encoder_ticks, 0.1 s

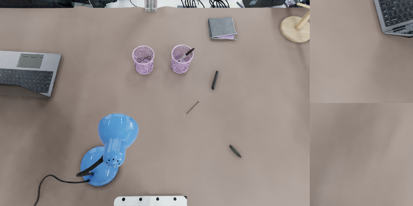R joints 70 -107 108 -79 118 -1, 386 -779 145, 0 -25 -97, 41 -88 23, 88. L joints -87 -79 -106 -89 -131 14, 415 810 227, 0 9 -100, -33 -94 -8, 87. Camera 188 -15 796, 34 -1 -94, -1 -100 1
2850,825,3277,1152,3385,2036,88,1061,1152,841,1034,555,2206,87

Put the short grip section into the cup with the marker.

2617,806,3292,1339,3187,2183,88,1061,1152,841,1034,555,2206,88
